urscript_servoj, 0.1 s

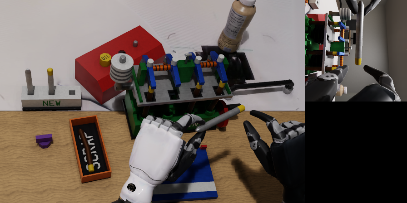R joints -6 -14 23 -22 -73 3 -30, 378 -73 231, 83 56 0, -2 3 100, 26, tips -1 92 171, -1 139 178, -14 100 120, -32 100 119, -50 103 119. L joints -23 28 -58 -25 35 24 46, 355 17 235, 49 -87 0, 44 25 86, 10, tips -1 105 161, -4 136 172, 7 102 116, 26 106 115, 44 111 111. Camera 6 217 759, 60 -17 -78, -7 -98 16
servoj([-0.0983, -0.2383, 0.4068, -0.3907, -1.2661, 0.0457, -0.5293]) # right
rq_move(189) # right
set_thumb([-0.001, 0.092, 0.171]) # right
set_index([-0.001, 0.139, 0.178]) # right
set_middle([-0.014, 0.100, 0.120]) # right
set_ring([-0.032, 0.100, 0.119]) # right
set_little([-0.050, 0.103, 0.119]) # right
servoj([-0.3931, 0.4873, -1.0046, -0.4366, 0.6045, 0.4133, 0.8088]) # left
rq_move(228) # left
set_thumb([-0.001, 0.105, 0.161]) # left
set_index([-0.004, 0.136, 0.172]) # left
set_middle([0.007, 0.102, 0.116]) # left
set_ring([0.026, 0.106, 0.115]) # left
set_little([0.044, 0.111, 0.111]) # left

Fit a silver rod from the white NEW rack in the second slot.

servoj([-0.0936, -0.2175, 0.4193, -0.4045, -1.2864, 0.0587, -0.5135]) # right
set_thumb([-0.001, 0.093, 0.171]) # right
set_index([-0.001, 0.138, 0.178]) # right
rq_move(255) # left
